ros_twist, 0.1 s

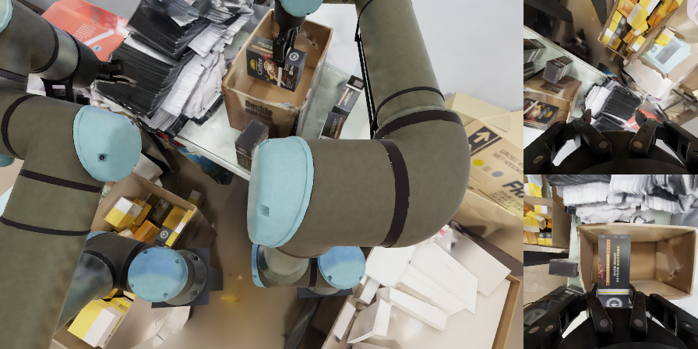R 538 -122 300, 0 -1 -100, 88 -47 1, 60. L 371 271 410, 48 0 -88, 2 100 1, 87. Camera -45 -8 871, 38 -4 -92, -6 -100 2

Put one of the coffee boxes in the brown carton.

right_twist: {linear: {x: -0.003, y: -0.002, z: -0.217}, angular: {x: 0.00, y: 0.00, z: 0.00}}
right_gripper: {position: 0.059}
left_twist: {linear: {x: 0.000, y: 0.000, z: 0.000}, angular: {x: 0.00, y: 0.00, z: 0.00}}
left_gripper: {position: 0.087}
